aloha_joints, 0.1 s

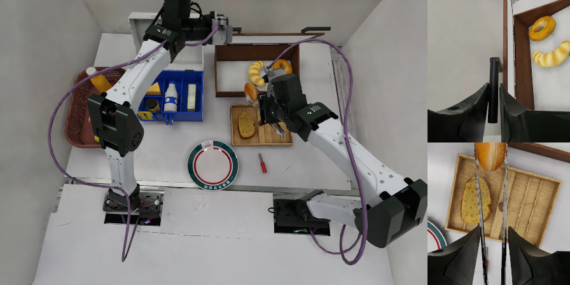R joints 30 79 62 -34 9 9, 314 -153 172, 62 17 -77, 29 -96 2, 35. L joints -22 120 117 -17 48 63, 521 -4 314, 33 -91 -25, -69 -5 -72, 11. Camera -26 25 839, 31 0 -95, 5 -100 2
[-0.382, 2.093, 2.041, -0.296, 0.837, 1.103, 0.13, 0.521, 1.370, 1.083, -0.591, 0.160, 0.153, 0.41]

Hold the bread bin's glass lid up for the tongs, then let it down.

[-0.382, 2.093, 2.041, -0.296, 0.837, 1.103, 0.06, 0.541, 1.589, 1.307, -0.527, 0.138, 0.128, 0.20]
